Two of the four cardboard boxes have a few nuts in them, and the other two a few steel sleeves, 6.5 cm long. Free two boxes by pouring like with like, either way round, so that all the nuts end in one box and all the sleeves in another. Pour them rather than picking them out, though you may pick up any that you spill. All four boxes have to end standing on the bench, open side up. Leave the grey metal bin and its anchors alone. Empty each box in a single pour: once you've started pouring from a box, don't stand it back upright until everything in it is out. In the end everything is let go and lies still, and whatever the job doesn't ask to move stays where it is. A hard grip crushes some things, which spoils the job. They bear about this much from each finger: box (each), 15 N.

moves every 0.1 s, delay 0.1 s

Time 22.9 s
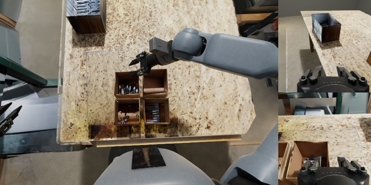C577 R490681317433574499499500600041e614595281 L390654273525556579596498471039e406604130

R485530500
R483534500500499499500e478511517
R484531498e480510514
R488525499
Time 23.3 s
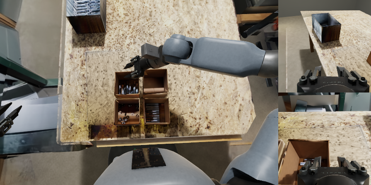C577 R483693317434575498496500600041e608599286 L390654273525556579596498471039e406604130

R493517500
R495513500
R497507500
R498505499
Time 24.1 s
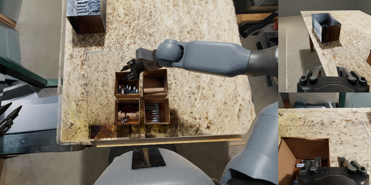C577 R480698317434575498497500600041e604603288 L390654273525556579596498471039e406604130

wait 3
R500500499500500500465
R500500499500500500465
R500500500500500500475
R501500500500500500494
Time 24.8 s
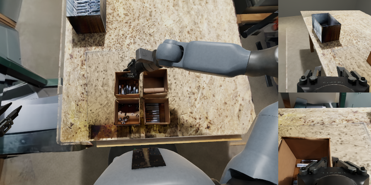C577 R480698317434575498497500600003e604603288 L390654273525556579596498471039e406604130

hold
hold
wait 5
R500500500500500500512
R500500500500500500512
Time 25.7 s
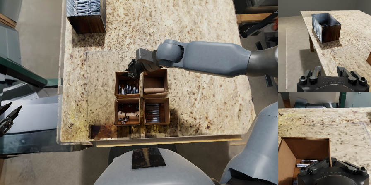C577 R481698317434575498497500600005e604603288 L390654273525556579596498471039e406604130

R500500500500500500509
hold
hold
hold
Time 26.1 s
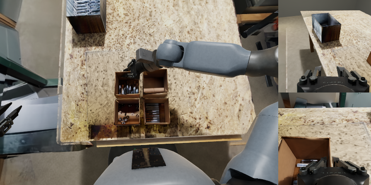C577 R481698317434575498497500600014e604603288 L390654273525556579596498471039e406604130

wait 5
R499500500500500500491
R499500500500500500491
R500500500500500500495
hold
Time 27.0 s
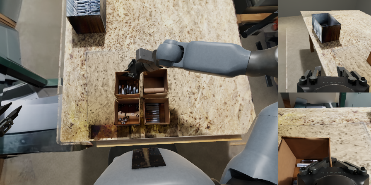C577 R481698317434575498497500600003e604603288 L390654273525556579596498471039e406604130

hold
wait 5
R500500500500500500511
R500499500500500500511
R500500500500500500509
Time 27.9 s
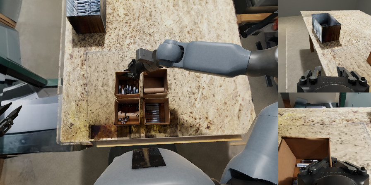C577 R481698317434575498497500600011e604603288 L390654273525556579596498471039e406604130

hold
hold
hold
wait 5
R500499500500500500492
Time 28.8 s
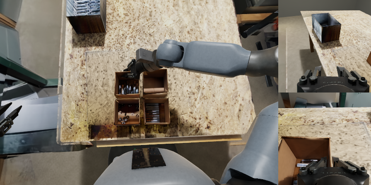C577 R481698317434575498497500600014e604603288 L390654273525556579596498471039e406604130

R500499500500500500492
R500500500500500500495
hold
hold
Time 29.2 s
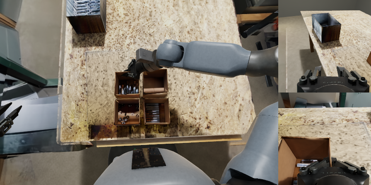C577 R481698317434575498497500600003e604602288 L390654273525556579596498471039e406604130

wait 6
R500494500
R500488500
R498472501
R497459502
R494444505
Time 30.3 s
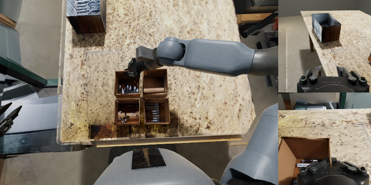C577 R481690317434575497497501600003e605598287 L390654273525556579596498471039e406604130

R493438507
R494438504506495502500
R499442500511491502500e507464489
R504455493515488503500e512468485
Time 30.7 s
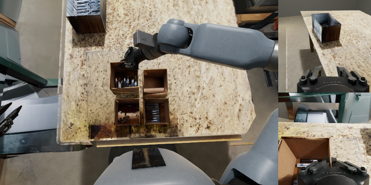C577 R479667317433575498491494599003e608588284 L390654273525556579596498471039e406604130

R506464489518486503500
R510475484517485504500
R509475482517484505500
R513480482517485506500
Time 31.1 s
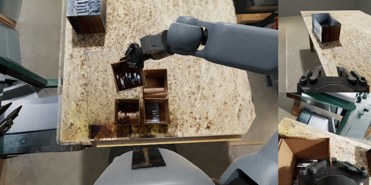C577 R483654313429570502471468590003e616581277 L390654273525556579596498471039e406604130

R514482481517485507500
R517486480516485508500
R517488479516485509500
R519491480515485510500
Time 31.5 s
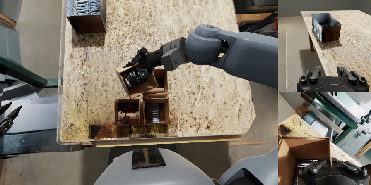C577 R489648306421561502458443571003e627583266 L390654273525556579596498471039e406604130

R519492480514485512500
R520496482515486511500
R520498482515487511500
R517499482517488509500
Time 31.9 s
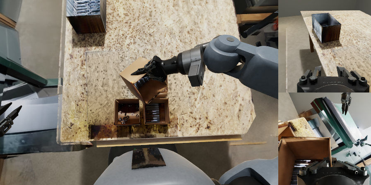C577 R497646298412548495456423545003e636590254 L390654273525556579596498471039e406604130

R517500483519490508500
R513498482520492506500
R511499483521493505500
R506498485519494505500
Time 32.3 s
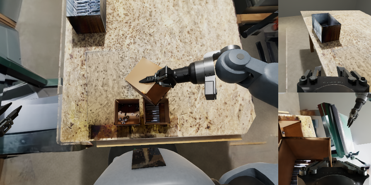C577 R504647292409542497458410514003e642595243 L390654273525556579596498471039e406604130

R504500488515496505500
R501499492510497503500
R500499495505498502500
R500498498502499502500
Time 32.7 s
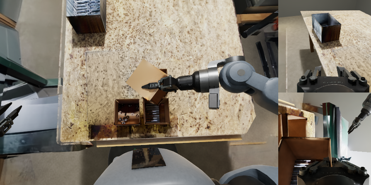C577 R505648288408538499462408498003e644598237 L390654273525556579596498471039e406604130

hold
hold
R500498501
R500498501
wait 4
R500500498502499501500
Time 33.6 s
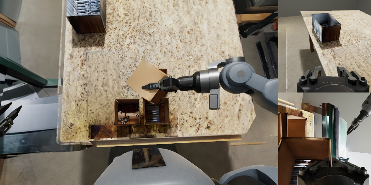C577 R505647288407537499463407497003e644598236 L390654273525556579596498471039e406604130

R500501496504499501500
R501504491508498502500
R501506487511497503500
R503510482514496505500
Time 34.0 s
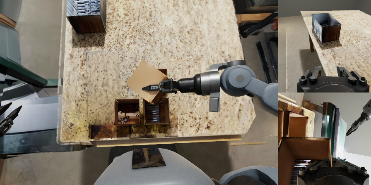C577 R506648286406534501466407485003e645599233 L390654273525556579596498471039e406604130

R504512479517495506500
R505511477516495507500
R506508477516495508500
R509507478515495509500
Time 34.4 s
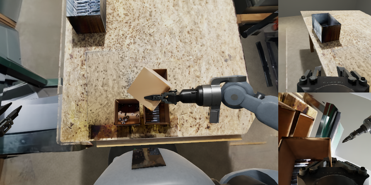C577 R508652278403524501478412459003e646600227 L390654273525556579596498471039e406604130

R510506479515494510500
R513508482514493511500
R514510483513492511500
R515514485511490511500
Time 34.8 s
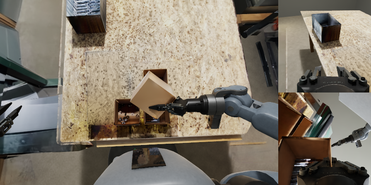C577 R513654269400508494497421439003e646601228 L390654273525556579596498471039e406604130

R516514486510489511500
R518515489510489512500
R518514490510489512500e488503543
R517515490511494513500e487503539
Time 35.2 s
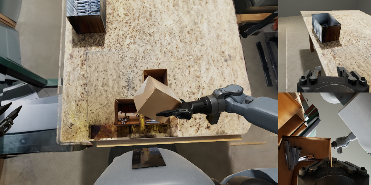C577 R520658264403490478523433429004e643604238 L390654273525556579596498471039e406604130

R517512490512499514500
R515508488510503514500
R513503489508505515500
R511499492506503514500e492513516
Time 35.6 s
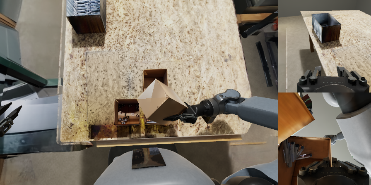C577 R526659260407472478534452419004e640608248 L390654273525556579596498471039e406604130

R511499494504501512500e493517511
R508501497503500508500
R505503499501500505500
hold
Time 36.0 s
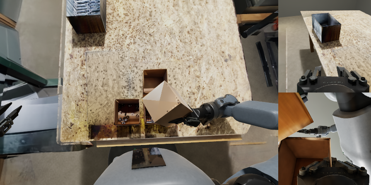C577 R530659259410462477538460417003e638612250 L390654273525556579596498471039e406604130

hold
hold
hold
R497501501499500497500
R494501502498500494500
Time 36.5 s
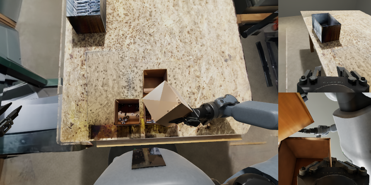C577 R529659259410463477538459417003e639611249 L390654273525556579596498471039e406604130

R488501504496500487500
R483502505494500481500e509472485
R477498507492501476500e511468474
R472495507491500472500
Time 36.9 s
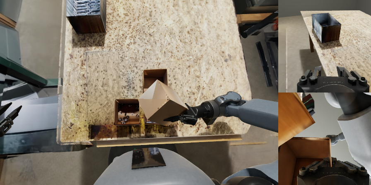C577 R523662261403488480524443422003e642604242 L390654273525556579596498471039e406604130

R468487507491500471500
R467481507492499471500
R466483507492502472500
R467488509492505473500
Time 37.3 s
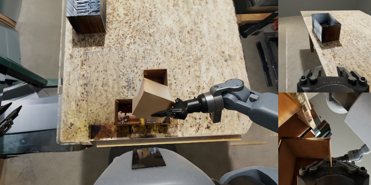C577 R510658267406528482492427432003e644597235 L390654273525556579596498471039e406604130

R469491509491509474500
R471491513491513475500
R476490513490515477500
R480490515488516477500
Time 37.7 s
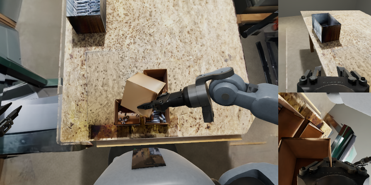C577 R499654273419558492453427451003e638587247 L390654273525556579596498471039e406604130

R482491517487517478500
R482493518486519479500e451441545
R482495522486520481500
R481498526485521483500
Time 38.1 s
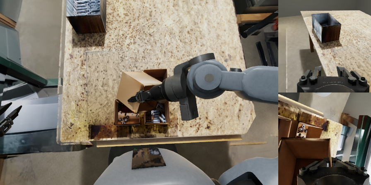C577 R491652279438578496423438484003e621568264 L390654273525556579596498471039e406604130

R480500531484523486500
R481501534484524489500
R482503535484525491500
R483505535483526492500
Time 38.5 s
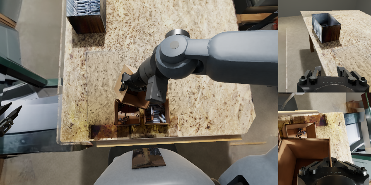C577 R483652290451587494415454527003e602558275 L390654273525556579596498471039e406604130

R486507535483526494500
R487508536483527496500e480515520
R491511534483528498500e489521518
R492513532483528500500
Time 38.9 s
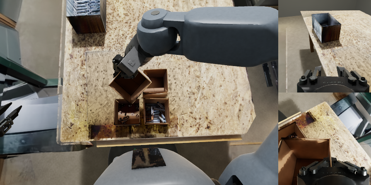C577 R477656303453588490432472567003e593561283 L390654273525556579596498471039e406604130

R496516530484528502500
R498518529484528504500
R503521525485528505500
R505523524486529506500
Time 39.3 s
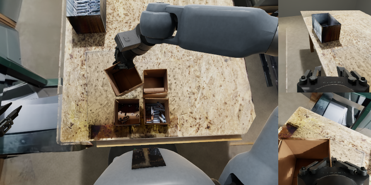C577 R476663314445583491466488593003e594572287 L390654273525556579596498471039e406604130

R507533517488526506500
R509544513489523506500
R509556500493512504500
R509563494498503501500
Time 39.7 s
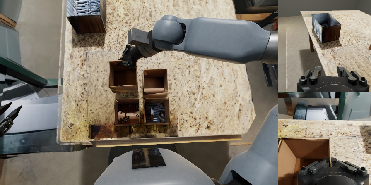C577 R479679320437577498497500600003e600584288 L390654273525556579596498471039e406604130

R506553493e494522507
R504541496
R501525499
R502518499
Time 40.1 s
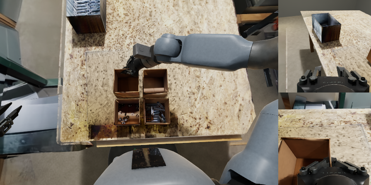C577 R480696318437578498497501600003e599592290 L390654273525556579596498471039e406604130

R500509500
R501506500
R501503500
R501502499
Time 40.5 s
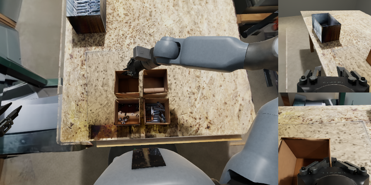C577 R480698318437578498497500600003e598594291 L390654273525556579596498471039e406604130

R501502499
R501502499
R501502499
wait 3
R501501499500500500538
R501501499500500500538
R503494499499500500528
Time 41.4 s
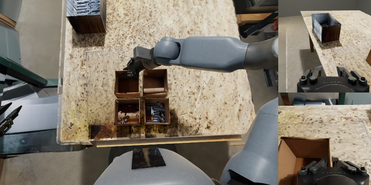C577 R481699318437578498497500600031e599594291 L390654273525556579596498471039e406604130

R505489501500500500510
R513474502
R518462501
R525448502
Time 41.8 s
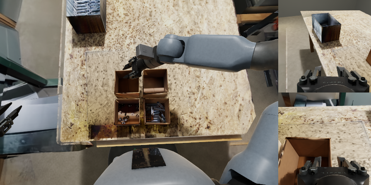C577 R486690318438578497497501600040e604589287 L390654273525556579596498471039e406604130

R527440501
R524444502
R520452501
R514468500
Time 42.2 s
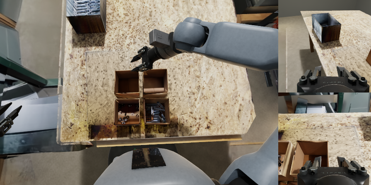C577 R496670319438578497497501600040e613580279 L390654273525556579596498471039e406604130

R508478501
R503490499
R501494500
R500497500
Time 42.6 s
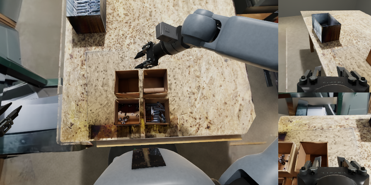C577 R498665319437578498497500600040e616577275 L390654273525556579596498471039e406604130

R500497500
R499497500
R499497500
hold
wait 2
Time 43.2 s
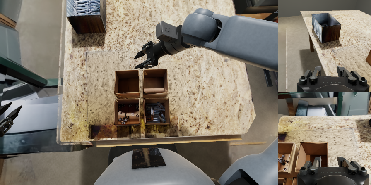C577 R498665319437578498497500600040e616577275 L390654273525556579596498471039e406604130

hold
hold
hold
hold
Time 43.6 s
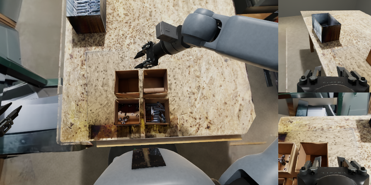C577 R498665319437578498497500600040e616577275 L390654273525556579596498471039e406604130

hold
hold
hold
hold
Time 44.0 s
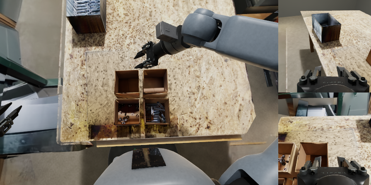C577 R498665319437578498497500600040e616577275 L390654273525556579596498471039e406604130

hold
hold
hold
hold
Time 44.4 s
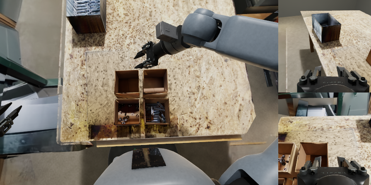C577 R498665319437578498497500600040e616577275 L390654273525556579596498471039e406604130

done
